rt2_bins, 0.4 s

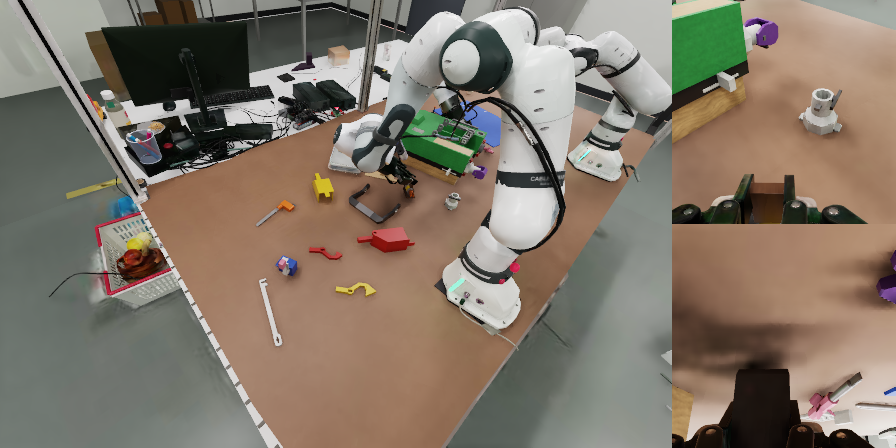R 414 -150 39, -78 -3 -63, 3 -100 1, 36. L 376 353 80, -51 -69 -51, -81 59 1, 24. Camera -50 1170 752, 47 -48 -74, -66 -75 7

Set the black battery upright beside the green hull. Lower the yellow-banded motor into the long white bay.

0 128 128 128 128 129 128 100 128 128 128 128 127 127 134
